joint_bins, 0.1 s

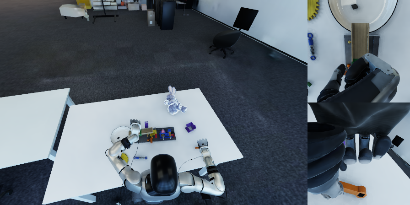R joints 17 -72 -7 -10 -48 2 27, 263 -353 32, 2 -25 -97, -100 -6 -1, 26, tips 6 -77 135, 6 -116 133, 13 -77 86, 27 -80 86, 39 -82 70. L joints -74 56 -61 -7 26 48 -60, 373 145 150, -2 -3 -100, 100 6 -2, 55, tips 4 60 138, 0 128 135, 10 78 86, 25 81 82, 38 84 71. Camera -129 50 1011, 66 -4 -75, -4 -100 2

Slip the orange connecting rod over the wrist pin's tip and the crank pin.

126 129 130 132 128 126 126 89 128 128 128 128 128 128 128 128 128 128 128 128 128 128 128 128 128 128 128 128 128 128 182 128 128 128 128 128 128 128 128 128 128 128 128 128 128 128
